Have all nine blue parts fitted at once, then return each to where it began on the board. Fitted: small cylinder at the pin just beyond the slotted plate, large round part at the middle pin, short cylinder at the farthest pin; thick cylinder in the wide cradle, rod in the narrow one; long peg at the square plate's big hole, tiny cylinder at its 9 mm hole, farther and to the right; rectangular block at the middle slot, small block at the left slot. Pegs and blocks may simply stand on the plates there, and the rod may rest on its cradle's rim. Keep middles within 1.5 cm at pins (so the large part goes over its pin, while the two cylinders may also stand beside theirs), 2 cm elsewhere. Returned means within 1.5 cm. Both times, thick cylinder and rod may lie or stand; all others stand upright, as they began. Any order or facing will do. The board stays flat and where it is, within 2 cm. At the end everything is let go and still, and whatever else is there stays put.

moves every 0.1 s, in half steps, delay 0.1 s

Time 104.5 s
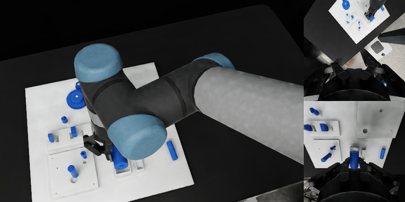C560 R481673317504599484597500525031 L427612276498600500590501456085

R502526501
R502524501
R501518503
R500514504
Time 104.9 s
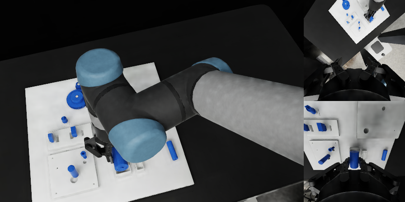C560 R480676317504599484597500525031 L427612276498600500590501456085

R500510504
R501508507502500501490
R502508505510500502490
R503510503516500503490
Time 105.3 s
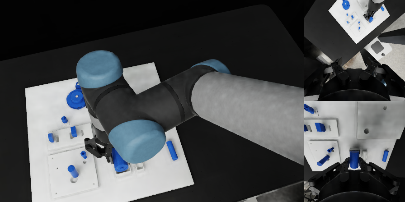C560 R480678317504599485597500525031 L427612276498600500590501456085

R502512501522500506490
R503512499525500507490
R503512499523500506490
R503512499522500506490
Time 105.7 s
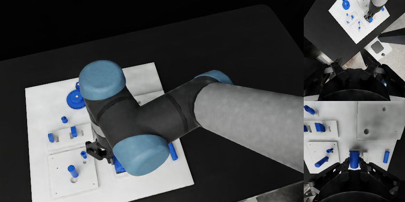C560 R481680317502600492597500525031 L427612276498600500590501456085

R502512501516500503490
R500510500510500502490
R500506500506500501490
hold
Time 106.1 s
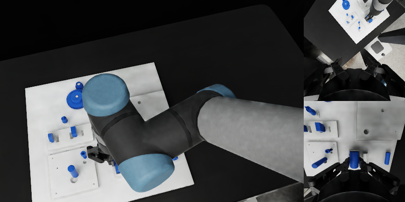C560 R481681317500600499597500526031 L427612276498600500590501456085

R500502500502500501514
R502502501502500501510
R502500501502500501510
R502500501500500500510
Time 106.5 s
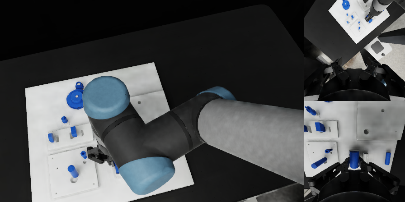C560 R481682317500600500597500526031 L427612276498600500590501456085

R502500501500500500510
hold
hold
hold
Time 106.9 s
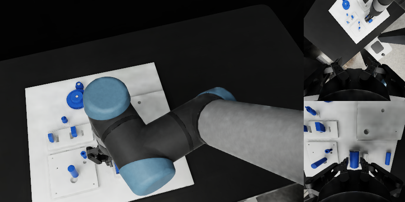C560 R481682317500600500597500526041 L427612276498600500590501456085

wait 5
R497486501
R497474501
R497462501
R497454501
R497454501
R497452501
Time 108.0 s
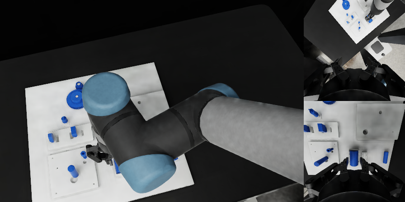C560 R481678317500600499597500526041 L427612276498600500590501456085

R497452501
R497450501
R497448501
R497452501
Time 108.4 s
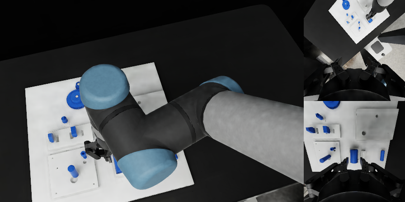C560 R481673317500600499597500526041 L427612276498600500590501456085

R497464501
R497474501
R497484503
R497490503
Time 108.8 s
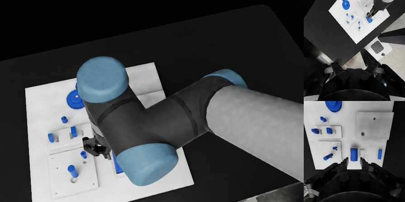C560 R481669317500600499597500526041 L427612276498600500590501456085

R497494503
R497496501
R497496501
hold
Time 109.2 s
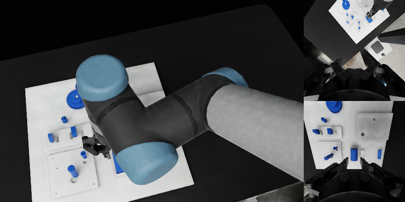C560 R481668317500600499597500526041 L427612276498600500590501456085

hold
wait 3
R518510508
R565530532500496500500
R624556557500494500500
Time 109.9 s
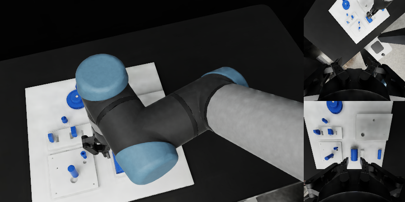C560 R481668317500600500597500526041 L427612276498600500590501456085

R677578570500490500500
R700586568500488500500
R679576551500490500500
R631556531500492500500
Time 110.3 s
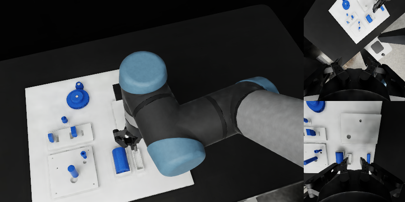C560 R498675325500600500596500529041 L427612276498600500590501456085

R581536515
R546522506
R523514502
R513510500
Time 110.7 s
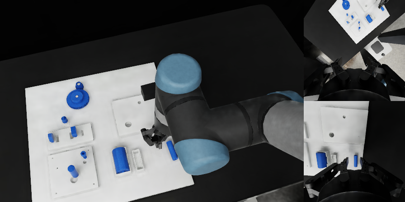C560 R510680328499600501595500532041 L427612276498600500590501456085

R507508499
R505506498
R503506499
hold
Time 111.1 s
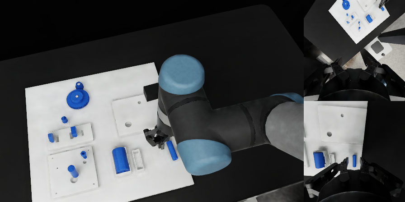C560 R512681328500600500595500532041 L427612276498600500590501456085

hold
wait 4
R498506499
R500520500
R501528498
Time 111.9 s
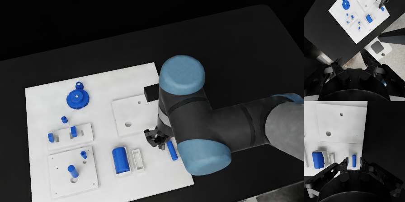C560 R512681328500600500595500532041 L427612276498600500590501456085

R501526498
R499520497
R499512497
R499506497
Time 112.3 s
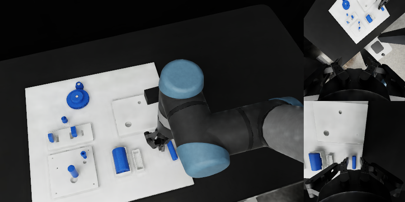C560 R512684328500600500595500532041 L427612276498600500590501456085

R501504498
hold
hold
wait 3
R500500500500500500460
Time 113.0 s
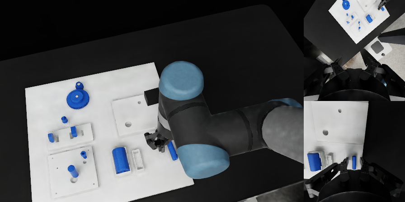C560 R512685328500600500595500532041 L427612276498600500590501456085

R500500500500500500460
R500500500500500500460
hold
R500500500500500500467
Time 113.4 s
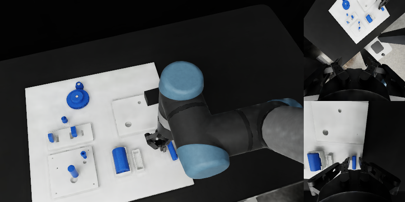C560 R512685328500600500595500532025 L427612276498600500590501456085

R500498500500500500482
R500500500500500500487
R500500500500500500487
R500500500500500500487
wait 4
R500490500
R498480499
R498480499
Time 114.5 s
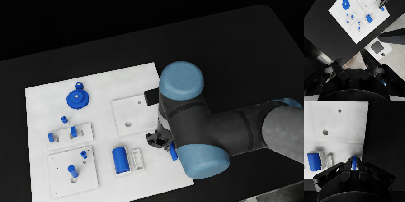C560 R512685328500600500595500532014 L427612276498600500590501456085

R499482502
R498488504
R498492504
R498494504
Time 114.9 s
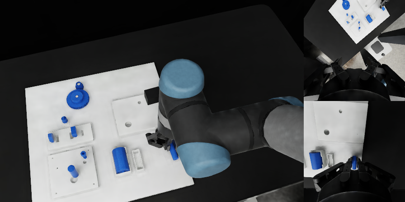C560 R512683327500600500595500532014 L427612276498600500590501456085

R498494504
R498494504
R499496502
hold
hold
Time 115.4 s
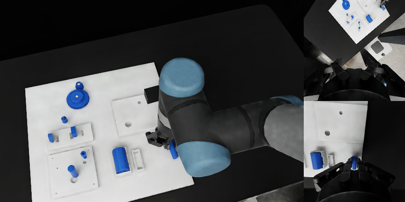C560 R512683328500600500595500532014 L427612276498600500590501456085

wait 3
R473494496509504500490
R414476487529508504490
R354456468546512510490
R340448460550514516490
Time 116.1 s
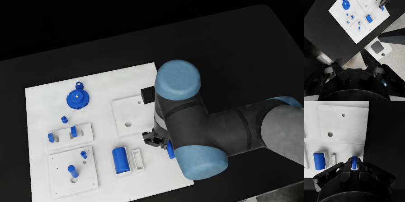C560 R508681327499600505595499530014 L427612276498600500590501456085

R370456462540510514490
R414470472527506513490
R454482481515504507490
R478492490507502503490
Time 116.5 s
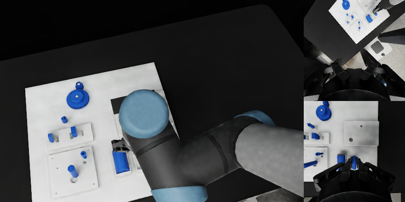C560 R492676323495597522597499526014 L427612276498600500590501456085

R492496494
R497500497
hold
hold
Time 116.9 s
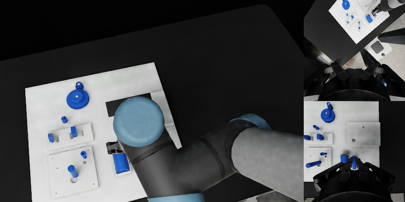C560 R490675323494597524597500525014 L427612276498600500590501456085

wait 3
R502514501
R502538501
R503550499
R503544499
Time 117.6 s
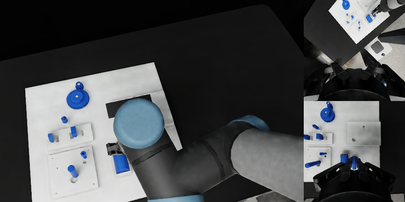C560 R490677322494597525597500525014 L427612276498600500590501456085

R503534499
R502520501
R502512501
R502508501
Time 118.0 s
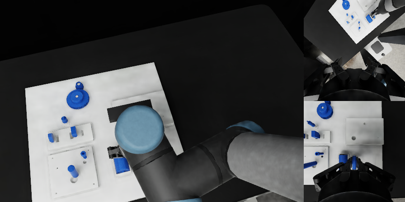C560 R490681322494597525597500525014 L427612276498600500590501456085

R500506500
R500504500
hold
hold
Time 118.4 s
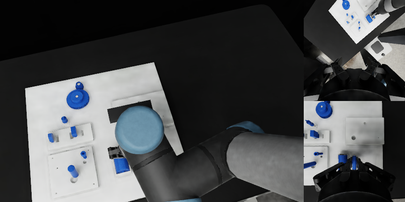C560 R490682322494597524597500525014 L427612276498600500590501456085

R500500500500500500514
R500498500500500500510
R500498500500500500510
R500498500500500500510
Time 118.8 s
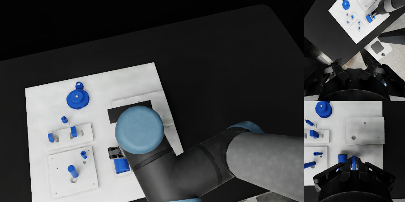C560 R490682322494597524597500525014 L427612276498600500590501456085

R500498500500500500509
hold
hold
hold
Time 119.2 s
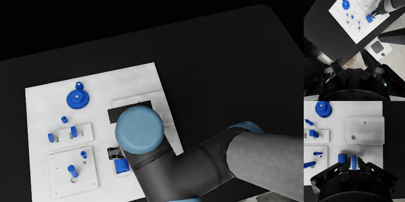C560 R490682322494597524597500525024 L427612276498600500590501456085

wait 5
R499488502
R499476502
R500466500
R500458500
R500454500
R500464500
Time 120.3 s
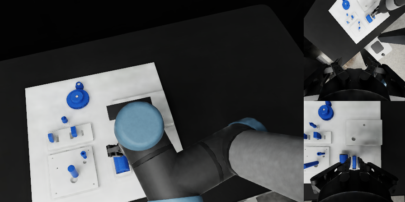C560 R490678322494597524597500525024 L427612276498600500590501456085

R500474500
R500486500
R500494500
hold
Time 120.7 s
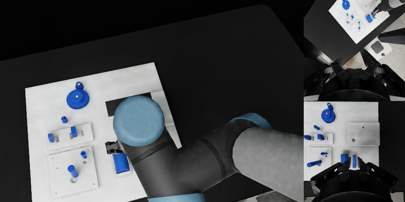C560 R490674322494597524597500525024 L427612276498600500590501456085

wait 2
R487500500497500501500
R449502505489500499500
R401504505477498498500
R351508500466498493500
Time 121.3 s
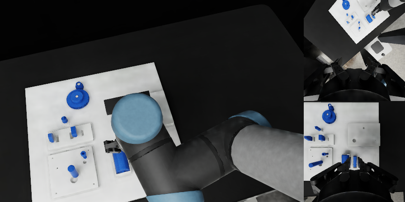C560 R488674323494597523597500525024 L427612276498600500590501456085

R319510487458498490500
R316510475459500488500
R344510470466500489500
R391508474476500491500
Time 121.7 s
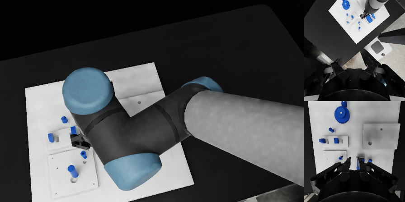C560 R469674323497600508597501526024 L427612276498600500590501456085

R434508481485500493500
R465508486493500497500
R483508490
R491508491
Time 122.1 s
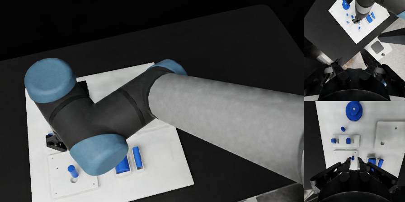C560 R459674321499600501597500526024 L427612276498600500590501456085

R494506493
R498506495
R499504497
hold
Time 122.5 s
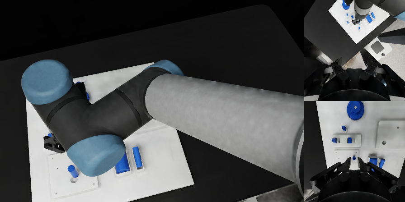C560 R458675320500600500597500526024 L427612276498600500590501456085

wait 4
R500508500
R500524500
R500532500
R500530500
